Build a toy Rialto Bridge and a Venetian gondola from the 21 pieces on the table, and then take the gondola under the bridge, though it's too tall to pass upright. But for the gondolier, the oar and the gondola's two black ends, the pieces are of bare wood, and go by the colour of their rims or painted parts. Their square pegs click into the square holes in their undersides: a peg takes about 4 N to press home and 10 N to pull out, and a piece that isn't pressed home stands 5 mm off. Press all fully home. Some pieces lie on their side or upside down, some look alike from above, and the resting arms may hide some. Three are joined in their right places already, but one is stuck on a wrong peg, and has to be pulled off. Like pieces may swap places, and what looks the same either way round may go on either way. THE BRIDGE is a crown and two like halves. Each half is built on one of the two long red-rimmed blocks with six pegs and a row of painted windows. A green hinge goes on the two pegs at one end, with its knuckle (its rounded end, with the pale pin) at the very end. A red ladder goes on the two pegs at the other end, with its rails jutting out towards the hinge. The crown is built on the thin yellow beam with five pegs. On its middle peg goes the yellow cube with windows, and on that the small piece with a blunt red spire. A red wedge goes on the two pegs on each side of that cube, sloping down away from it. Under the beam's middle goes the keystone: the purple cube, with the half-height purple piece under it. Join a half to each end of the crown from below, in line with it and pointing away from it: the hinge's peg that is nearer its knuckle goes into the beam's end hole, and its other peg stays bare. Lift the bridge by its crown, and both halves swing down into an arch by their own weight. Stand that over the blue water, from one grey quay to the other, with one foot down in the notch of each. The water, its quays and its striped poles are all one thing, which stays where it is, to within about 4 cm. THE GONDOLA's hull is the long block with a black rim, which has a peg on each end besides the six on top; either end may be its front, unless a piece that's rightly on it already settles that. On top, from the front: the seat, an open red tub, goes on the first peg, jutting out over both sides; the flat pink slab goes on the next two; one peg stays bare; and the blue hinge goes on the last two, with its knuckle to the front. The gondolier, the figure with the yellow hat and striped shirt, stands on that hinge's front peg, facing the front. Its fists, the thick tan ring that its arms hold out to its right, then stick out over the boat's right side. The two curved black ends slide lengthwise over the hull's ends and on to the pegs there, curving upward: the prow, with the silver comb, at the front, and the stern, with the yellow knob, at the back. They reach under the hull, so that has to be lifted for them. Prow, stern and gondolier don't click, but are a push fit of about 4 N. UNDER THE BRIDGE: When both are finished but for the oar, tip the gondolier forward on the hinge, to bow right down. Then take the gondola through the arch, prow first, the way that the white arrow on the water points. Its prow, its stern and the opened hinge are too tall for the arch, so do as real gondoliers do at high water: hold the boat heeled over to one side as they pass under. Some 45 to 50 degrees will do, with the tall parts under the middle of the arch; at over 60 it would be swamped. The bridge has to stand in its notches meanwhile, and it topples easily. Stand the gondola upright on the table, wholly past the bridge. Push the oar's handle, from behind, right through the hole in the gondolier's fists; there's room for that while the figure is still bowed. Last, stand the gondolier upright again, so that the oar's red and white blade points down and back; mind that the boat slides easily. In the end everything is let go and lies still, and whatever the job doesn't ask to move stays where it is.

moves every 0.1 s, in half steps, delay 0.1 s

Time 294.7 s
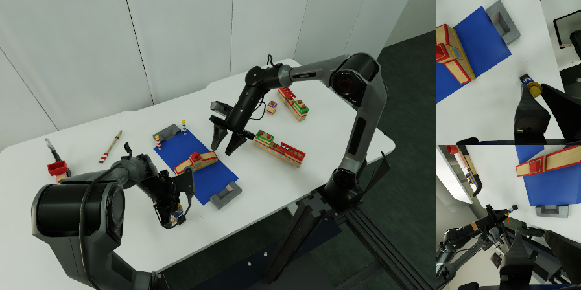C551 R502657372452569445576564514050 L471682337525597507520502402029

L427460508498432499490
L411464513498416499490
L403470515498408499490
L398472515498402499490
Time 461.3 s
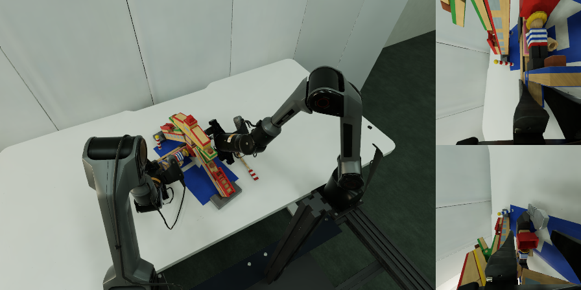C551 R493682404443561555538579452073 L448692379486556582542578454031

L453494456
L453494456
L454494454
L457496454
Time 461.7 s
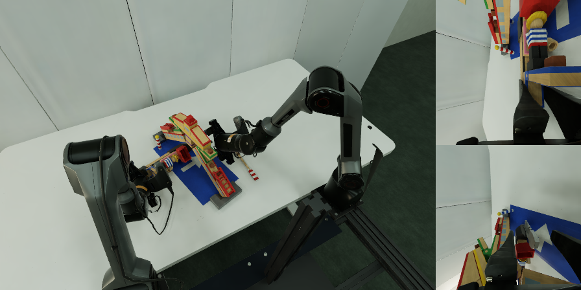C551 R493682404443561555538579452073 L439692372486555582542578455031

L457496454
L459496455
L460498453
L460496453
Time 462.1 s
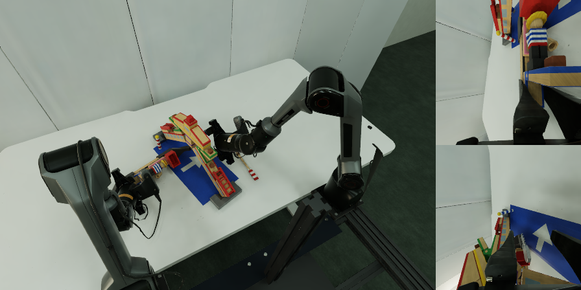C551 R493682404443561555538579452073 L429692365485555582544578456031

L462496452
L464492453
L467488452500502500490
L474472456496500507490
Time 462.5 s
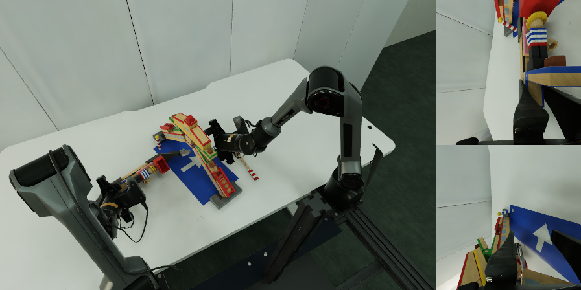C551 R493682404443561555538579452073 L422691359485553583543579457031

L479460459491498513490
L484442462482490520490
L488432464476484523490
L489436462468472512490
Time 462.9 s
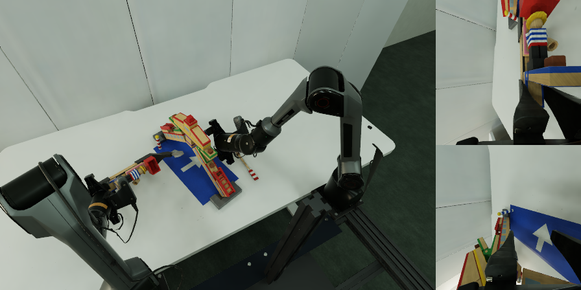C551 R493682404443561555538579452073 L416681355477554581535582455031

L487448461466462500490
L480470457468454480490
L475486459471448466490
L479506463473450453490
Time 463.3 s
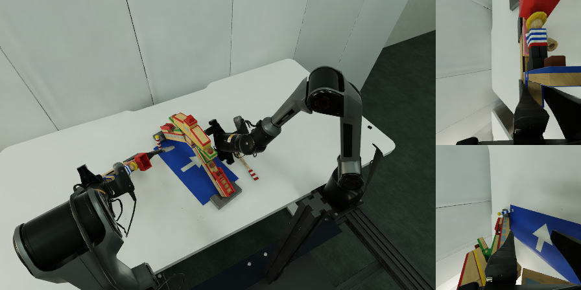C551 R493682404443561555538579452073 L413671349462567564543574449031

L488518468478452445490
L500528479484460437490
L510534490492466432490
L513542493495468429490
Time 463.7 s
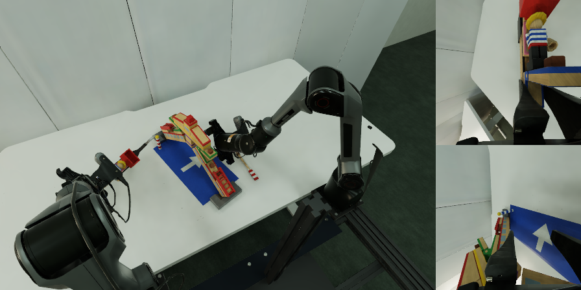C551 R493682404443561555538579452073 L411672346469583547574552457031

L512546491497468430490
L509554487496470432490
L511558488496474436490
L514556492497480446490
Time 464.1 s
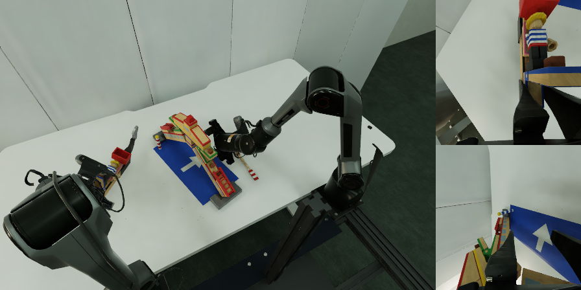C551 R493682404443561555538579452073 L410679345490590542594522474031

L515550493499486456490
L519536494500494470490
L521526495500500479490
L522514498500504487490
